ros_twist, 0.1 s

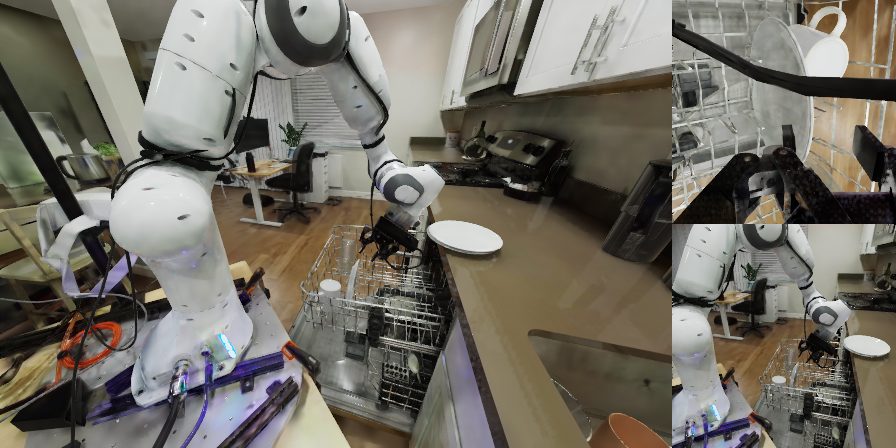R 483 26 -77, -33 37 -87, -53 69 50, 43. Camera 28 -415 357, 52 72 -45, 81 -59 0

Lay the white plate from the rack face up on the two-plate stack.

twist: {linear: {x: 0.001, y: -0.004, z: 0.001}, angular: {x: -0.01, y: -0.03, z: -0.01}}
gripper: {position: 0.044}
